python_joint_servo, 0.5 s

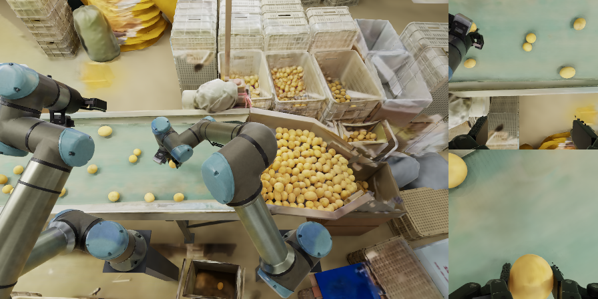R joints 132 -51 91 -130 -90 72, 410 202 57, 0 1 -100, 50 86 0, 44. L joints 72 -127 112 -105 -81 -14, 374 399 508, 51 0 -86, 2 100 1, 88. Camera -177 -37 1145, 52 -1 -85, 0 -100 1
right.servo_j([2.300, -0.883, 1.586, -2.278, -1.575, 1.263])
right.gripper.move(0.044)
left.servo_j([1.256, -2.224, 1.961, -1.825, -1.422, -0.245])
left.gripper.move(0.088)

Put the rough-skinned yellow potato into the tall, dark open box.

right.servo_j([2.543, -1.136, 1.932, -2.371, -1.575, 1.415])
right.gripper.move(0.004)
